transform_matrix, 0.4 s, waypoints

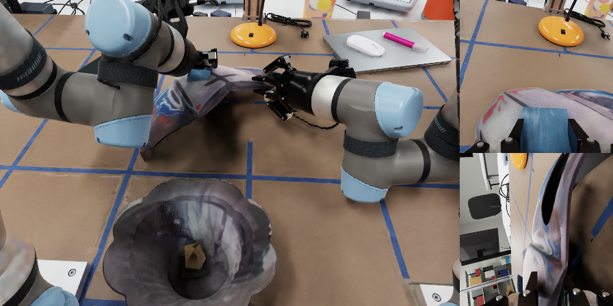R 507 -14 86, 67 66 -34, -33 -15 -93, 22. L 536 118 106, 74 -20 -64, -9 -97 21, 44. Camera -68 11 481, 68 5 -73, 6 -100 -1
right matrix: 0.664 -0.328 0.672 0.507 -0.739 -0.150 0.656 -0.014 -0.114 -0.932 -0.343 0.086; gripper: 0.022
left matrix: 0.662 -0.086 0.744 0.536 0.101 -0.974 -0.202 0.118 0.742 0.209 -0.637 0.106; gripper: 0.044

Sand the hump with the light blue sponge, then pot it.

right matrix: 0.662 -0.337 0.669 0.506 -0.740 -0.153 0.655 -0.015 -0.118 -0.929 -0.351 0.084; gripper: 0.000
left matrix: 0.631 -0.107 0.768 0.523 0.138 -0.959 -0.247 0.135 0.763 0.262 -0.591 0.102; gripper: 0.005
